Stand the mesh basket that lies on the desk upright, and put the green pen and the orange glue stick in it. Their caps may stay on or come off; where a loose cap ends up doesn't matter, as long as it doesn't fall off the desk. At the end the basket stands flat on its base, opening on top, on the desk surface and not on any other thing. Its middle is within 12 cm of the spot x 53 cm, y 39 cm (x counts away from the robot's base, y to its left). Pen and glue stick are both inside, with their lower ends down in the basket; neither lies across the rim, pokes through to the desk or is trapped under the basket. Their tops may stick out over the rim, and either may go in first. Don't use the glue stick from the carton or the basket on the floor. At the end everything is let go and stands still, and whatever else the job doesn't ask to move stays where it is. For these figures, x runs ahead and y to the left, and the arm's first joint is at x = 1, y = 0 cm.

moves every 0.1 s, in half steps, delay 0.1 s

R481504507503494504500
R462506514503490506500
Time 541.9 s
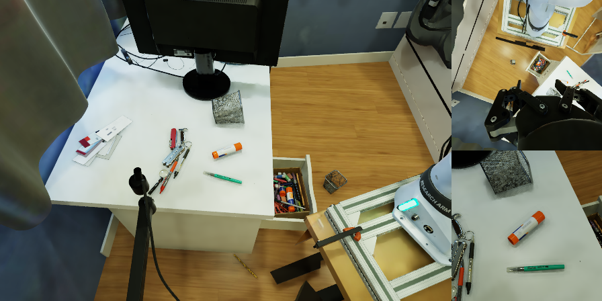C556 R606574389503600496415500447088e649525283

R437518522505484509500
R419528524506480511500
R413538527506478513500
R413546527506478513500
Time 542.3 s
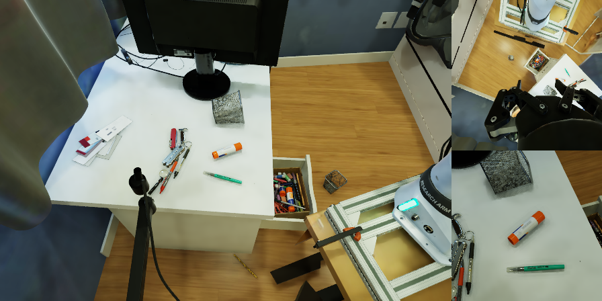C556 R598576392500600499419499442088e650523285

R415550527506478513500
R417552525506480513500
R419554524506480513500
R419556524506478513500
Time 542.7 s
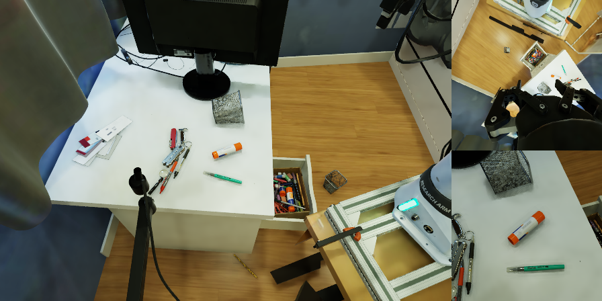C556 R586583396494600502425497434088e650521290

R421558524506478513500
R423560524506478513500
R422562522506478513500
R424562521506478513500
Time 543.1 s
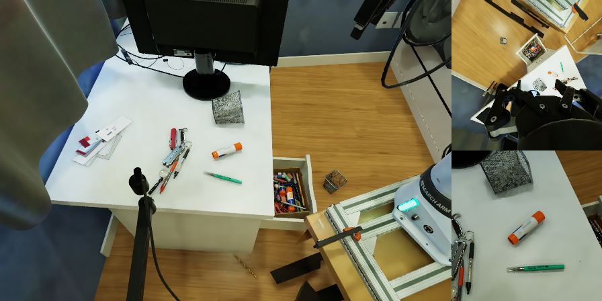C556 R575592400488599505432496427088e649518296

R424564521504480514500
R426564521504480514500
R426566521506480513493
R428568521506478513493
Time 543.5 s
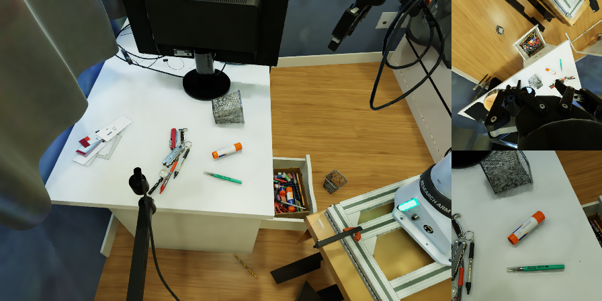C556 R565602403482598507439494421087e646514303

R428568521506478513488
R430570521506478513494
R432570520506480513488
R435572522504480514494
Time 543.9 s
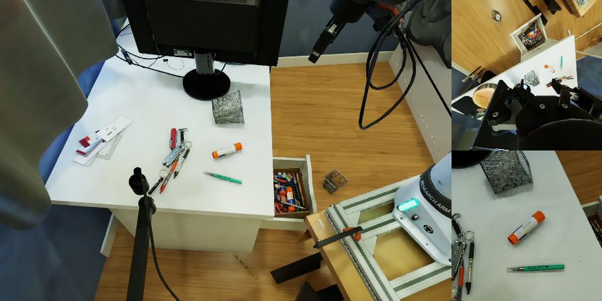C556 R555612406476597508448494415074e642511312

R437572522504480514488
R437574524506480513494
R439576525506480513487
R439578525506480513491
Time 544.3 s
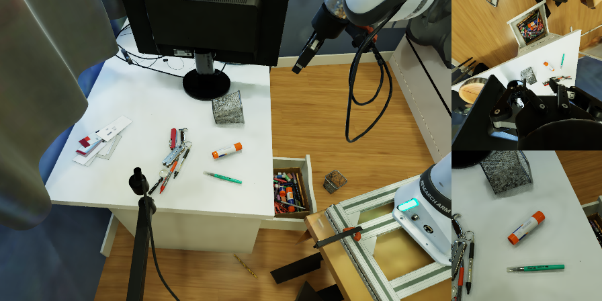C556 R546622409470595508457494410062e635509323

R441578525506480511487
R439578527508480511494
R438576530508478511488
R438576532508478511494
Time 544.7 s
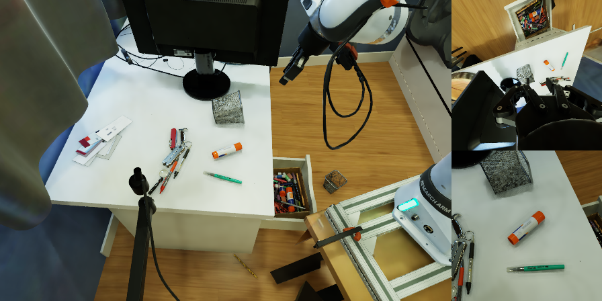C556 R539634410463593507466494406048e626510333

R438580534510480511495
R441582537510480511500
R443584537512480510500
R443586537512480510500
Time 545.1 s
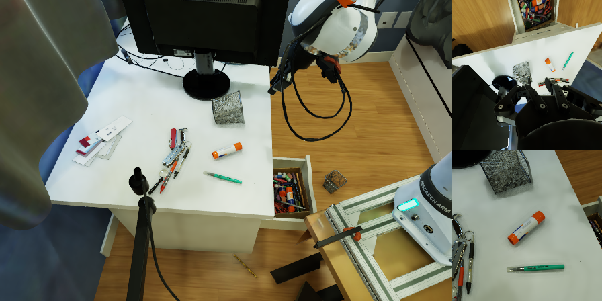C556 R531646412457590506475494403042e613513342

R442588533512480510500
R444588531512480510500
R458564529509486509500
R464560528509488509500
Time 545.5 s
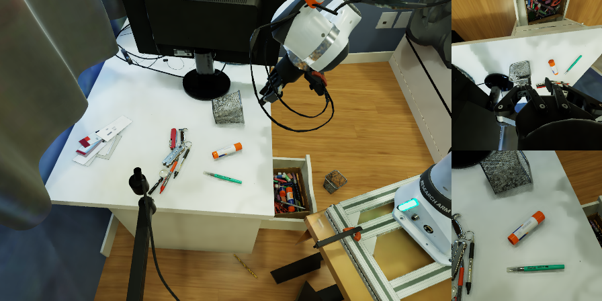C556 R526657413453588505484497401042e602518350

R467552525507488509500
R467548523507488509500
R472534518505490507500
R474530516503492508500
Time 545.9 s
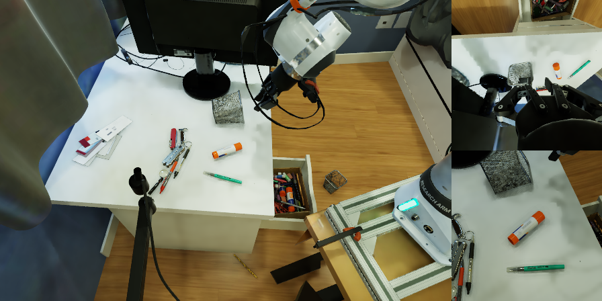C556 R522666415450587505490500401042e595523355

R476526514503492510500
R477522511503494510500
R482520513503494508500
R482518513503494508500
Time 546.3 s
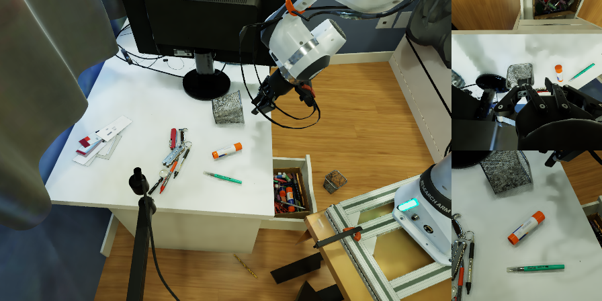C556 R521671416449586504494501400042e592526359

R481516511503494508500
R481516511503494508500
R483516511503496508500
R485510510501496506500
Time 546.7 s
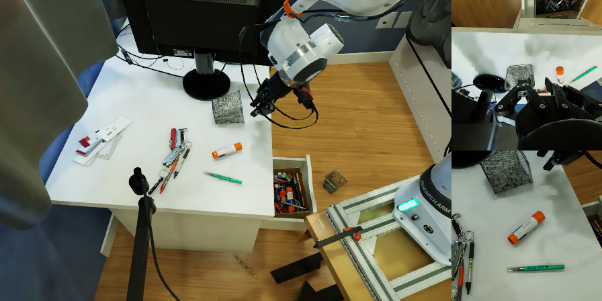C556 R520674416447585503496502400042e590528361

R487506510501498506500
R487500510
R489496510
R489496508
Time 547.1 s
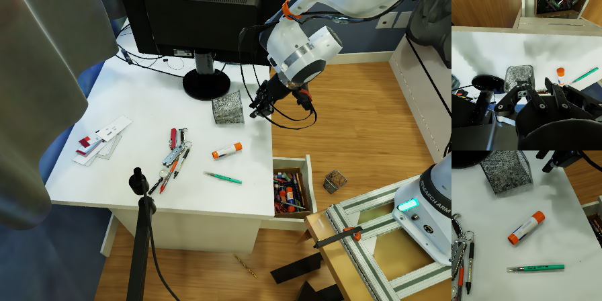C556 R519676416447585503497502400042e589529362

R489496508
R489496508
R489496508
R489496508
R491496507
R493496507
R495498505
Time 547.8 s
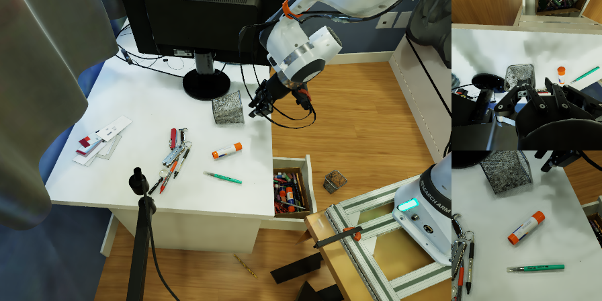C556 R518675417446584503497502400042e589529362

R496500503
R496500501
hold
hold
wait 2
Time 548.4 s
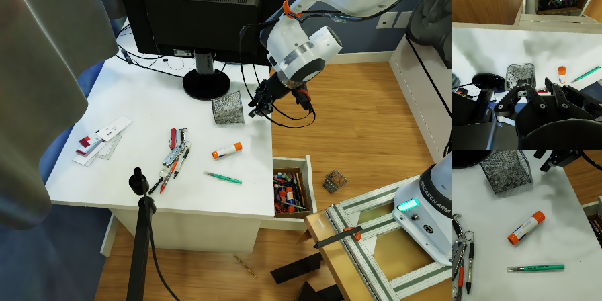C556 R518675417445584503497502400042e589529362

hold
hold
hold
hold
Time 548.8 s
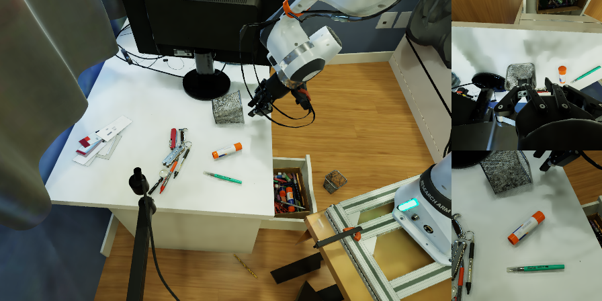C556 R518675417445583503497502400042e589530362

R488514502
R476530504
R466544503
R460556504500502498500
R460558506
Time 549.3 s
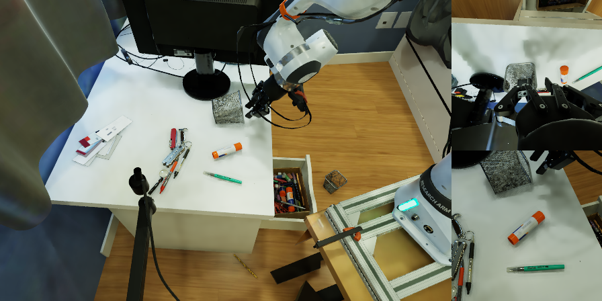C556 R515678417444583503497502400042e587532364

R462556506
R469548507
R473540506
R483526507504502497460
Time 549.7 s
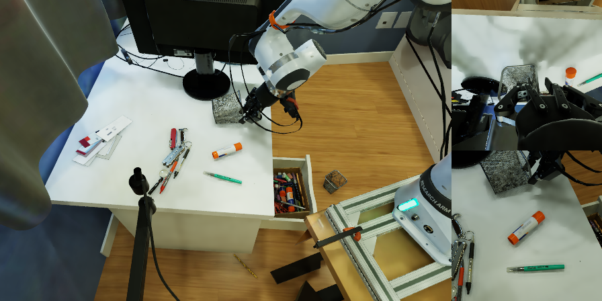C556 R510685417444583502497500400042e582538367

R491514505503502495460
R499506504503502495460
R501502504503500495471
R502500502503500495481
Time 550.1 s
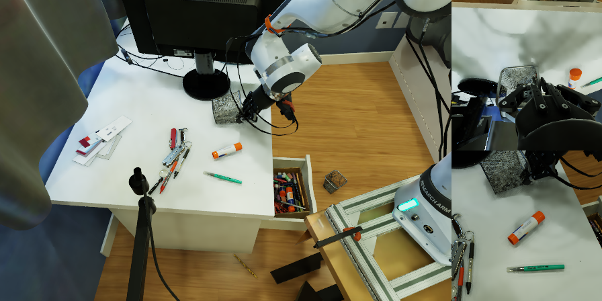C556 R508688418443582503496500400014e580541368

R504500501503500495491
R504502501503500495500
R504502501503500495500
R504502501503500495500
R504502501503500495497
R504502501503502495497
R504502501503502495497
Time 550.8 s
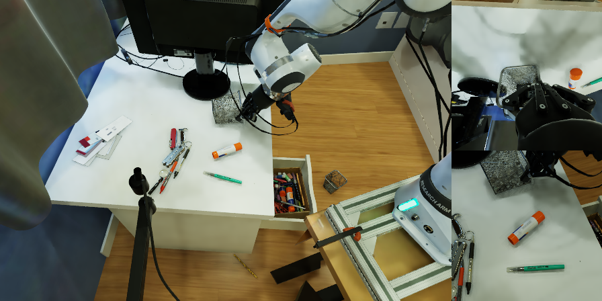C556 R507688418443582503496501400003e580541368

R504502501
R508486501508494485497
R512472500515488476497
R516462500521482465497
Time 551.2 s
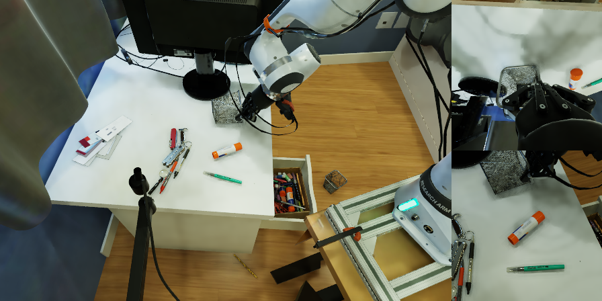C556 R508688418445584504498503400003e580541367

R516454496522482458497
R515446490524480458497
R520442487524482458497
R526436484524482458497
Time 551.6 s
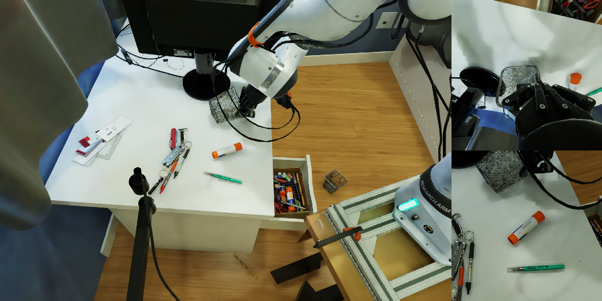C556 R508684420460591508509513401003e578539362

R530432485524482458497
R532428483522484458497
R531430479520484459497
R531432479518484459497
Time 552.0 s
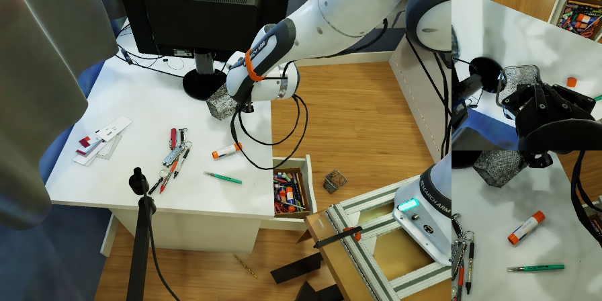C556 R508675420480596520527524407003e573536345

R532436481520484459497
R526442484520484457497
R518448487522484456497
R507466491524484456497
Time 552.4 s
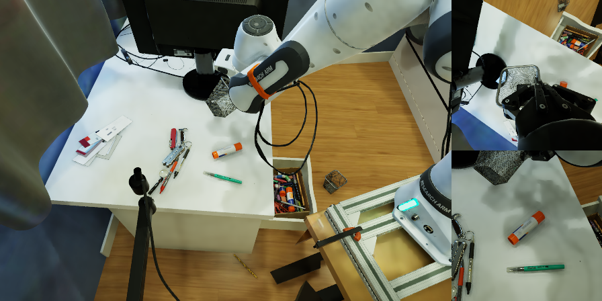C556 R509666417497596528543527414003e572535330

R493480495528484455497
R486498500530484455497
R482508505532484455497
R481514509534484455497
